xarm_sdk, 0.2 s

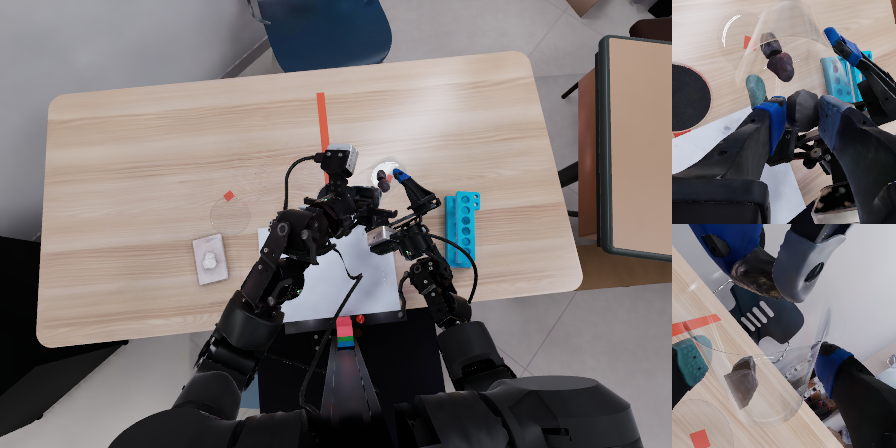R 328 -97 148, 92 36 15, 14 -65 74, 67. L 299 -66 189, 41 -61 -68, -34 -79 50, 20. Camera 142 10 752, 19 -2 -98, -10 -99 0
right.set_servo_cartesian([327.8, -97.4, 148.0, 78.7, -40.6, 119.0])
right.set_gripper_position(623)
left.set_servo_cartesian([298.8, -65.9, 188.7, 143.6, -32.5, -1.9])
left.set_gripper_position(188)

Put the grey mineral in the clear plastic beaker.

right.set_servo_cartesian([327.8, -97.3, 147.9, 78.8, -40.6, 119.0])
right.set_gripper_position(564)
left.set_servo_cartesian([312.1, -76.6, 167.6, 144.8, -32.2, -2.1])
left.set_gripper_position(122)
